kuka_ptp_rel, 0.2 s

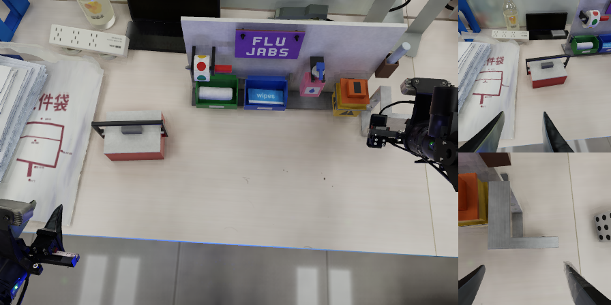R joints 1 99 75 -33 1 2, 439 -312 109, 49 -3 -87, -6 -100 0, 87. L joints 4 28 35 -35 9 5, 236 295 206, 86 -8 -50, -9 -100 1, 40. Camera 162 13 759, 31 1 -95, 5 -100 1

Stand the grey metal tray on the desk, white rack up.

R: PTP_REL {A1 0.12, A2 0.27, A3 0.10, A4 0.25, A5 0.09, A6 0.12}
R: GRIP(87.5)
L: GRIP(39.8)
